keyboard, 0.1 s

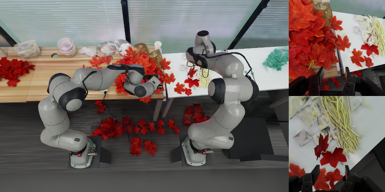R 457 1113 775, 22 97 -5, 80 -21 -56, 60. L 114 1111 591, 36 77 52, 93 -35 -13, 51. Camera 1323, 2 91 41, 100 -2 0

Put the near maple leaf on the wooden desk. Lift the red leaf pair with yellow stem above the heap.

R> f2 w3 L> d8 f2 s2
